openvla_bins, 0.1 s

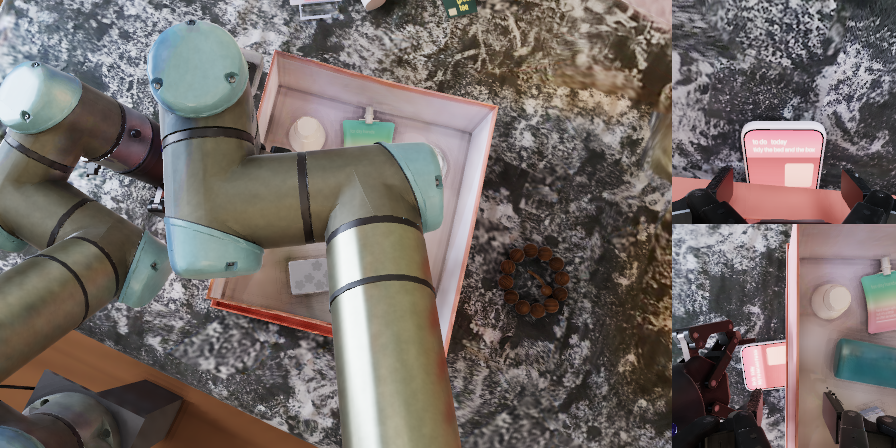R -123 -72 803, -5 15 99, 97 25 1, 52. L -177 -63 927, 43 20 88, 13 -98 16, 87. Camera 959, 0 -16 -99

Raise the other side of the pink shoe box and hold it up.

128 128 131 128 128 128 134 128 128 128 128 128 128 255
